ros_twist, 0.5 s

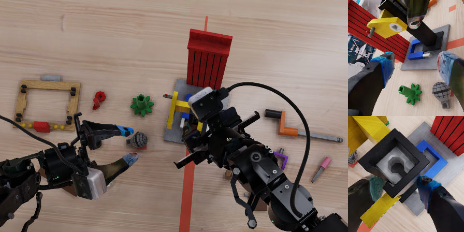R 319 -10 103, 56 43 -71, 62 -79 0, 33. L 260 102 130, 44 -88 -18, -68 -19 -71, 44. Camera 45 9 909, 33 3 -94, 9 -100 0

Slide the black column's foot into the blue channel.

right_twist: {linear: {x: -0.004, y: -0.005, z: -0.018}, angular: {x: -0.03, y: 0.03, z: 0.00}}
right_gripper: {position: 0.000}
left_twist: {linear: {x: 0.000, y: 0.000, z: 0.000}, angular: {x: 0.00, y: 0.00, z: 0.00}}
left_gripper: {position: 0.044}
